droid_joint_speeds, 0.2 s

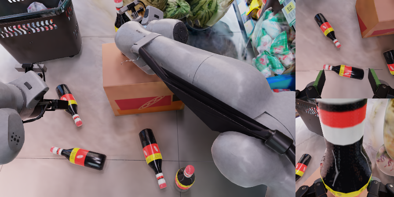R joints 30 22 7 -96 62 173 -68, 694 154 376, 60 62 -51, 72 -69 1, 69. L joints 6 -62 6 -160 0 124 10, 345 360 378, 46 -1 -89, 1 -100 2, 88. Camera 3 4 987, 52 6 -85, 3 -100 -5

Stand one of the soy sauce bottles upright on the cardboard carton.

[-0.07, 0.04, 0.10, 0.02, 0.17, 0.05, -0.17, 0.66, 0.00, 0.00, 0.00, 0.00, 0.00, 0.00, 0.00, 0.00]
